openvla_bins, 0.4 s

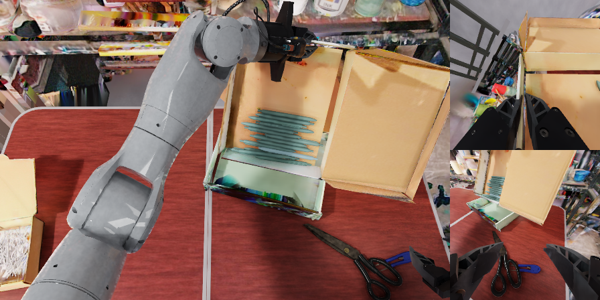R 412 193 657, -29 -38 88, 94 -30 18, 79. L 186 -223 700, 82 -14 56, -11 92 39, 4. Camera 835, 0 -48 -88

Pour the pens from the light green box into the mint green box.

128 128 128 128 128 128 255 128 128 128 128 128 128 0
